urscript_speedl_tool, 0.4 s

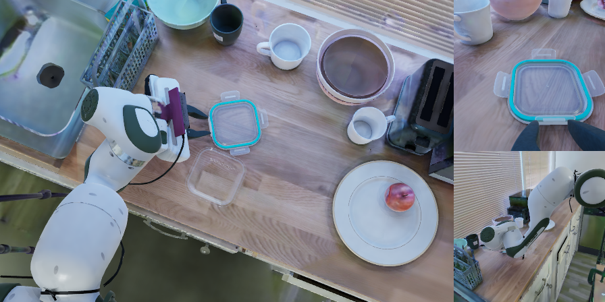R -57 1117 324, 63 77 10, 17 -1 -99, 37. Camera 1148, 0 97 22, 100 0 0

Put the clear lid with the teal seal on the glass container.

speedl(in_tool([0.002, 0.000, 0.002, 0.00, 0.00, 0.00]), a=5)
rq_move(71)
